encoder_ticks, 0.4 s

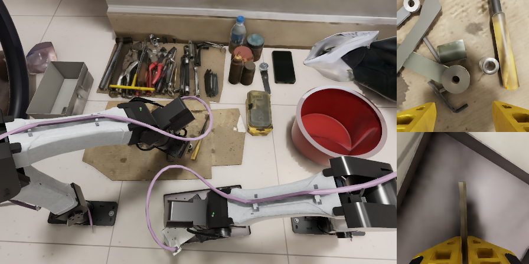R joints 92 107 66 -32 2 -37, -11 33 24, 2 30 -95, 77 60 21, 5. L joints -57 92 62 -45 -8 -30, 202 93 82, 26 -15 -95, -44 -90 2, 48. Camera -83 -6 722, 46 4 -89, 4 -100 -2
3098,3266,2801,1689,2068,1624,5,1403,3092,2757,1537,1959,1709,48

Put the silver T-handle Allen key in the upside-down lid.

3098,3266,2801,1689,2067,1624,0,1399,3093,2753,1557,1934,1707,49
